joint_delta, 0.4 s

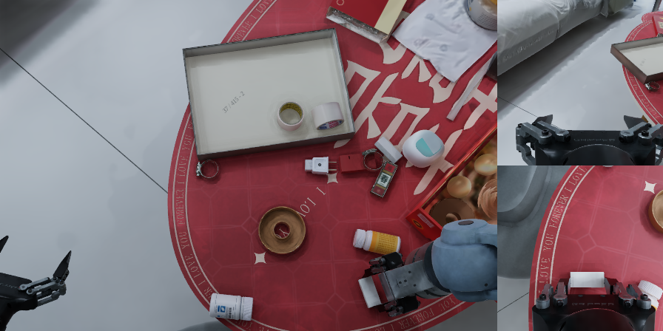R joints -120 -35 43 128 31 -18 -20, 217 -206 23, -8 25 -97, 96 28 0, 49. L joints 108 -79 -72 -135 -16 35 41, 299 330 129, 77 -22 -59, -25 -97 3, 104. Camera 163 4 1101, 25 -1 -97, -2 -100 0

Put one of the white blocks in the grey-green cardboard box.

R597529471537504491443458
